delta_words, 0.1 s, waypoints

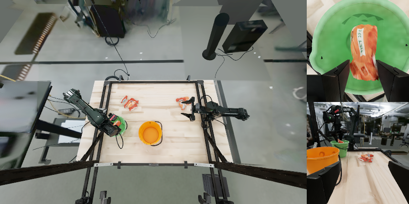R 205 849 307, -99 0 11, 10 -4 99, 80. L -314 897 178, 4 100 5, 83 -1 -56, 41. Camera 1044, -1 92 39, 100 1 0

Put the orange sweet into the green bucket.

L right 2 down 43 away 2 tipnear 2 ccw 2 tipleft 2 close 41
